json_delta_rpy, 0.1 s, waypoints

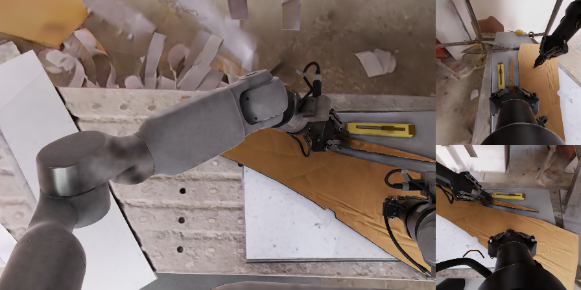R 330 -325 25, 38 3 -93, 7 -100 0, 0. L 444 -246 22, -4 -70 -71, -99 10 -5, 15. Camera 112 17 1124, 27 1 -96, 5 -100 0

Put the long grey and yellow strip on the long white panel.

{"right": {"position": {"x": -1.0, "y": 0.2, "z": -0.9}, "rotation": {"roll": -0.2, "pitch": -0.5, "yaw": 0.1}}, "left": {"position": {"x": 0.1, "y": 0.9, "z": -1.5}, "rotation": {"roll": 0.9, "pitch": 0.0, "yaw": 0.1}, "grip": 0.00}}
